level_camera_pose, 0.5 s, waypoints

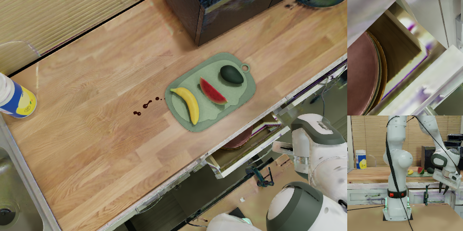R 404 1062 157, -28 92 26, 95 31 -10, 26. Camera 991, 0 97 25, 100 0 0
R601766289472592526595531490026

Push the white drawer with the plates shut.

R592767304473593527595530490027
